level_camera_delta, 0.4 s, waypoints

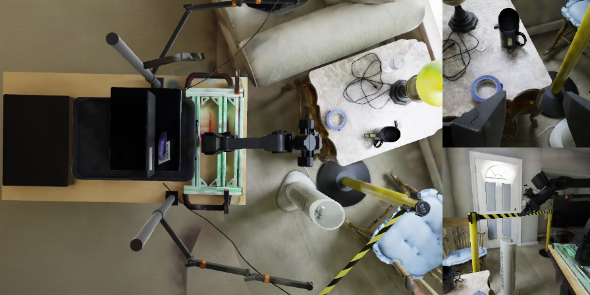R 414 1525 -11, 78 63 -1, -2 0 -100, 38. Camera 1998, 2 100 -2, 100 -2 0

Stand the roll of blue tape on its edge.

R562643564498487509510
